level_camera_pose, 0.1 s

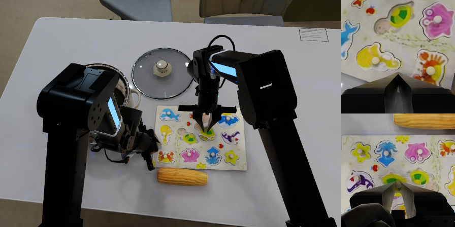R 66 790 350, -3 91 -42, -100 0 8, 10. L -85 830 315, 46 86 22, 25 11 -96, 0. Camera 850, -5 89 46, 100 6 0
R516698337497591458400500508010 L479708329546586522525511404000

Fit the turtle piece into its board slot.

R503700336494591458402501517000 L476710326540589519526509404000
